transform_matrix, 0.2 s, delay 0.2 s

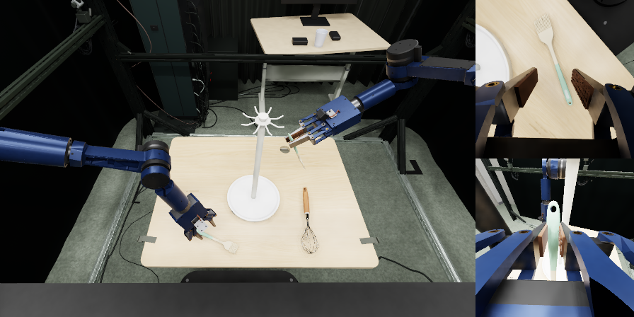R 474 -153 336, -28 87 -41, 95 31 0, 14. L 320 110 68, 3 -23 -97, -68 71 -19, 50. Base. Camera 24 1 803, 64 0 -77, 0 -100 -1
right matrix: -0.132 0.950 -0.282 0.474 0.389 0.311 0.867 -0.153 0.912 0.004 -0.410 0.336; gripper: 0.014
left matrix: -0.735 -0.678 0.025 0.320 -0.664 0.711 -0.233 0.110 0.140 -0.188 -0.972 0.068; gripper: 0.050
base: 0.000 0.000 0.000

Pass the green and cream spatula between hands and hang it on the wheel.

right matrix: -0.132 0.950 -0.282 0.480 0.389 0.312 0.867 -0.157 0.912 0.005 -0.411 0.352; gripper: 0.000
left matrix: -0.678 -0.734 0.027 0.322 -0.726 0.664 -0.180 0.111 0.114 -0.141 -0.983 0.064
